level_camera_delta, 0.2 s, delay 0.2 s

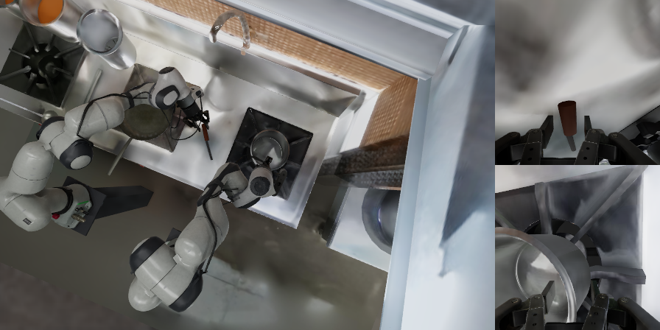R 74 1269 57, 9 97 21, -41 23 -88, 50. L -233 1361 266, 32 78 -54, 95 -24 22, 44. Camera 1383, 0 100 6, 100 0 0

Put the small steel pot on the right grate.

R489406487500500501499 L480405502500500500501
